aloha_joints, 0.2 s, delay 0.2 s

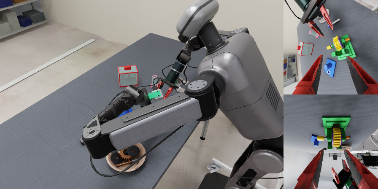R joints 16 135 -35 135 59 29, 292 -56 139, 17 62 -76, -96 28 0, 54. L joints -21 128 -36 33 47 36, 298 75 174, 12 -69 -72, -69 46 -56, 57. Camera -140 808 906, 42 -66 -63, -84 -54 0
[-0.369, 2.226, -0.635, 0.579, 0.823, 0.633, 0.63, 0.274, 2.351, -0.604, 2.351, 1.025, 0.512, 0.60]

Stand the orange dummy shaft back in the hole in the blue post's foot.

[-0.072, 2.245, -0.612, 0.921, 0.812, 1.018, 0.64, 0.274, 2.351, -0.604, 2.351, 1.025, 0.512, 0.61]
